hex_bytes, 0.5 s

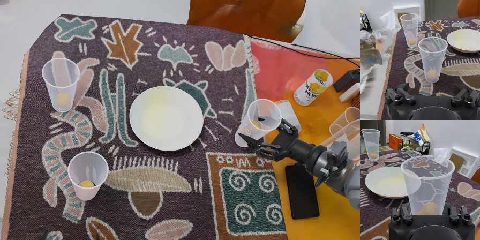R 377 762 425, -63 48 61, 63 -16 76, 65. L -16 743 140, 2 58 81, 100 2 -3, 89. Camera 865, 22 85 47, 97 -25 0

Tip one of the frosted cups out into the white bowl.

96587BAAF7E282B3AF54E800800800800800800000
